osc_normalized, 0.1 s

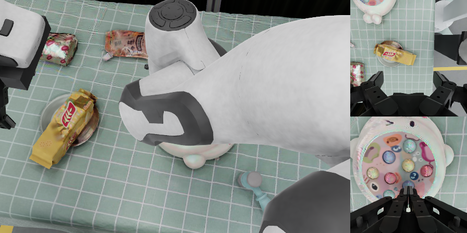R 462 39 78, 0 -1 -100, -100 0 0, 2. L 328 258 318, 0 1 -100, -100 -2 0, 85. Camera 115 -31 840, 40 8 -91, 19 -98 0

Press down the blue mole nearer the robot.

[0.001, 0.000, -0.015, 0.000, 0.000, 0.000, 1.00, 0.000, 0.000, 0.000, 0.000, 0.000, 0.000, -1.00]
